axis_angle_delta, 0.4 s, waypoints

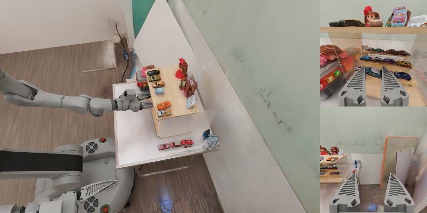R 338 -274 313, 93 -4 -37, -3 -100 1, 119. L 573 235 121, 92 19 -35, 21 -98 1, 59. Camera 482 -331 963, 11 52 -85, 98 -21 0

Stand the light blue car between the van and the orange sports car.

right gripper: 11.9
left position: -7.1 -0.8 1.4; rotation: 0.11 0.16 -0.98 14.4; gripper: 4.7
